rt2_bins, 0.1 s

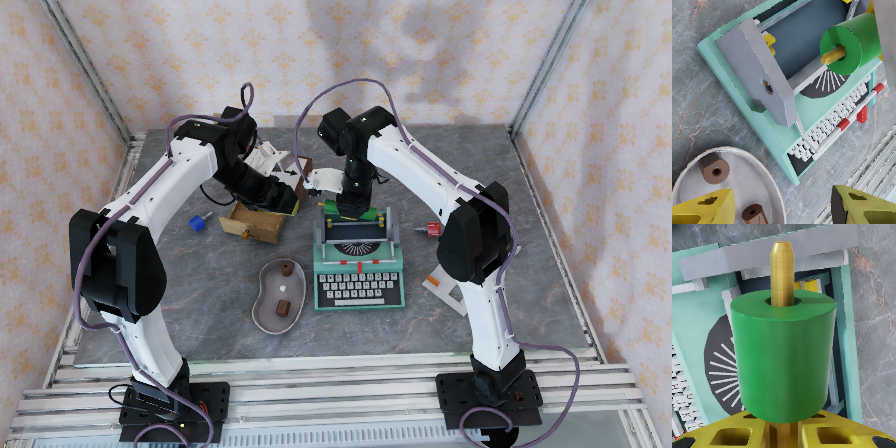R 348 -46 160, 4 9 -99, 98 -18 2, 9. L 329 89 194, -2 -59 -81, -46 -71 53, 37. Camera -161 14 866, 56 -3 -83, -4 -100 1

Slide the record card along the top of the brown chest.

0 129 128 127 128 127 136 255 137 127 125 133 122 132 167
